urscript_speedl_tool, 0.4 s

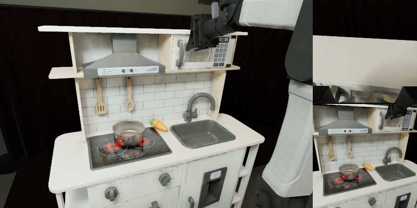R 133 85 717, -46 29 84, 88 1 48, 37. Camera 424, 2 39 92, 100 -4 0

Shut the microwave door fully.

speedl(in_tool([-0.057, -0.011, -0.108, 0.00, 0.00, 0.00]), a=5)
rq_move(128)
